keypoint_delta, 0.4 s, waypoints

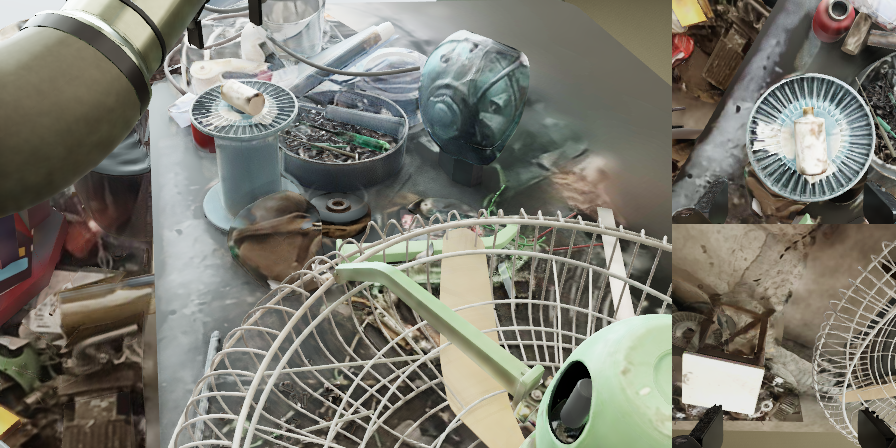R 401 337 -113, 34 89 32, -69 0 72, 88. L -139 447 901, -1 100 0, 75 1 67, 88. Camera 745, 0 65 76, 100 0 0

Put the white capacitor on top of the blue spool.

R500500500 L500498499498500498506501503
